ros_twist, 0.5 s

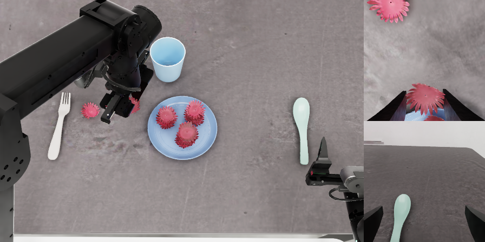R 236 -314 113, 97 -6 -22, -5 -100 5, 88. L 343 95 52, -4 -2 -100, 91 -41 -3, 38. Camera -5 6 730, 42 -2 -91, 0 -100 2

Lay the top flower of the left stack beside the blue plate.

right_twist: {linear: {x: 0.000, y: 0.000, z: 0.000}, angular: {x: 0.00, y: 0.00, z: 0.00}}
right_gripper: {position: 0.088}
left_twist: {linear: {x: 0.002, y: 0.009, z: -0.039}, angular: {x: -0.01, y: 0.00, z: -0.09}}
left_gripper: {position: 0.031}
